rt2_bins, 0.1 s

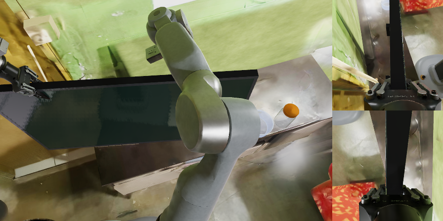R 447 -432 517, -11 -38 -92, 98 -18 -4, 29. L 545 81 527, -12 -43 -89, -98 19 4, 29. Camera 4 -190 1286, 43 -12 -89, -27 -96 0

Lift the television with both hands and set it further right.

0 128 128 128 128 128 128 255 128 128 128 128 128 128 255
